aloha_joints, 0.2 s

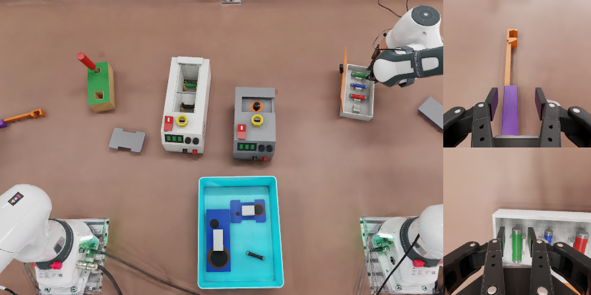R joints -7 24 8 -127 -16 158 117, 582 -502 52, 13 -3 -99, -97 19 -14, 31. L joints 55 40 2 -102 -37 102 150, 403 858 58, 19 -71 -67, -96 -28 2, 50. Camera -38 27 1054, 32 1 -95, -1 -100 -1
[0.957, 0.690, 0.033, -1.779, -0.643, 1.785, 2.626, 0.57, -0.120, 0.418, 0.143, -2.210, -0.271, 2.752, 2.041, 0.35]

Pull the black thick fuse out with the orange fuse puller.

[0.977, 0.735, 0.016, -1.729, -0.649, 1.779, 2.640, 0.56, -0.120, 0.418, 0.143, -2.210, -0.271, 2.752, 2.040, 0.36]
